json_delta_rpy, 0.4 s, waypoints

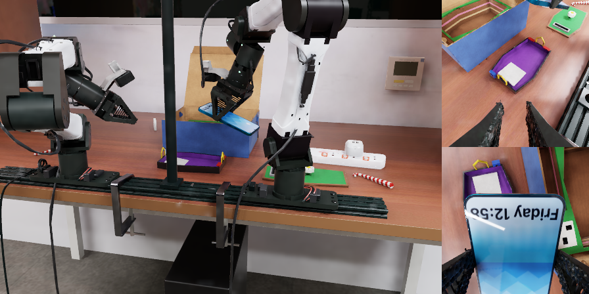R 217 -64 143, 13 40 -91, 97 -23 3, 76. L 112 151 140, 46 -67 -58, -80 -60 4, 21. Camera -749 -257 367, 93 19 -31, 20 -98 1

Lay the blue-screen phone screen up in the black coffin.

{"right": {"position": {"x": -22.9, "y": 38.8, "z": -24.9}, "rotation": {"roll": -0.7, "pitch": 1.6, "yaw": 7.9}, "grip": 0.39}, "left": {"position": {"x": 1.0, "y": -6.3, "z": 16.8}, "rotation": {"roll": -1.1, "pitch": -4.4, "yaw": -2.1}, "grip": 0.25}}
